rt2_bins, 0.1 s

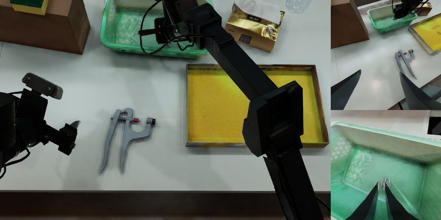R 560 -11 43, 49 25 -84, 23 -96 -15, 13. L 293 209 138, 64 -33 -70, -47 -88 -1, 85. Camera 3 3 850, 39 -2 -92, 0 -100 2

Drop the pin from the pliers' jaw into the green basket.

0 128 128 128 128 128 128 215 128 128 128 128 128 128 0
